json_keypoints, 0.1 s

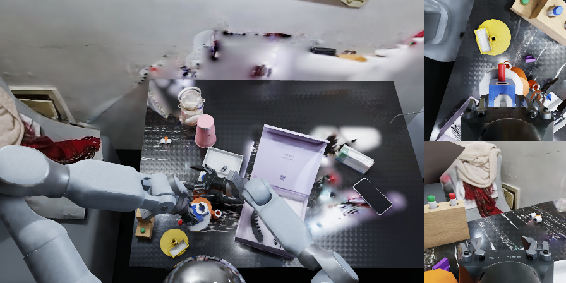R 537 91 62, 36 85 -38, 92 -40 -2, 74. L 354 53 164, 13 -26 -96, 90 43 0, 48. Camera -31 -5 1344, 49 0 -87, 3 -100 1
{"right": {"points": [493.1, -11.6, 108.1, 493.2, 109.3, 63.2, 579.8, 71.8, 61.7]}, "left": {"points": [338.5, 83.5, 278.8, 384.3, 67.3, 163.9, 322.9, 38.1, 163.7]}}

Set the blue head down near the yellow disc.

{"right": {"points": [493.0, -11.6, 107.9, 492.7, 109.6, 63.2, 580.3, 71.7, 61.6]}, "left": {"points": [322.3, 71.5, 268.7, 347.2, 45.9, 153.6, 324.7, 39.3, 152.6]}}
